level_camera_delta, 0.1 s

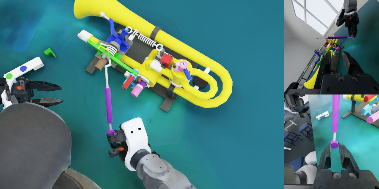R -70 859 225, -59 50 63, 81 35 47, 17. L -195 789 299, 100 4 -1, -4 76 -65, 28. Camera 949, 0 93 36, 100 0 0

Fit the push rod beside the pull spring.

R469483515506502512483 L501496506509503509499
